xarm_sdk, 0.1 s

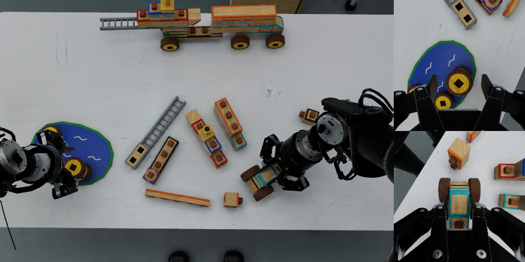R 302 -145 94, -22 35 -91, 85 52 -1, 31. L 325 296 130, 17 -19 -97, -95 -30 -11, 66. Camera 166 21 1005, 26 0 -97, -1 -100 0
right.set_servo_cartesian([302.5, -144.5, 94.1, -179.6, -24.4, 121.2])
right.set_gripper_position(302)
left.set_servo_cartesian([325.3, 296.0, 129.9, -173.8, -13.1, -73.9])
left.set_gripper_position(633)

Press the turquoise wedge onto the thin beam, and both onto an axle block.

right.set_servo_cartesian([303.4, -145.4, 86.2, -179.5, -24.3, 120.7])
right.set_gripper_position(0)
left.set_servo_cartesian([325.2, 295.8, 129.8, -173.8, -13.1, -73.9])
left.set_gripper_position(645)
